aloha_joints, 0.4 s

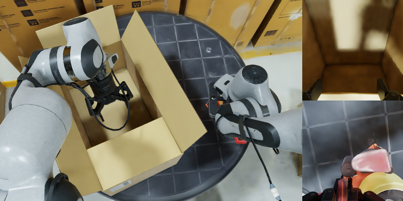R joints 15 -4 -7 -152 -2 148 -70, 416 -250 105, 0 0 -100, 98 -17 0, 17. L joints 8 7 -20 -116 -13 96 -26, 423 161 237, -47 -17 -87, 32 -95 2, 90. Camera 86 82 1164, 37 -5 -93, -12 -99 0
[0.145, 0.115, -0.343, -2.030, -0.229, 1.673, -0.452, 1.00, 0.262, -0.063, -0.119, -2.659, -0.041, 2.590, -1.224, 0.18]

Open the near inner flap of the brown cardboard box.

[0.149, 0.084, -0.345, -2.073, -0.243, 1.636, -0.451, 1.00, 0.262, -0.063, -0.119, -2.659, -0.041, 2.590, -1.223, 0.00]
